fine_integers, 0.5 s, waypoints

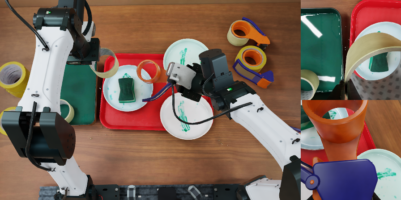R 354 -44 152, 48 51 -71, 87 -35 33, 39. L 397 234 202, 15 -2 -99, 1 -100 2, 4. Camera 27 36 890, 33 1 -94, 0 -100 -2
35389,-4447,15187,-22141,-17130,-11311,3940,39664,23440,20193,31110,159,2334,448

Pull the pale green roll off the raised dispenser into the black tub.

35382,-4444,15104,-21650,-17072,-11666,0,41546,28289,17822,31139,1331,1160,0
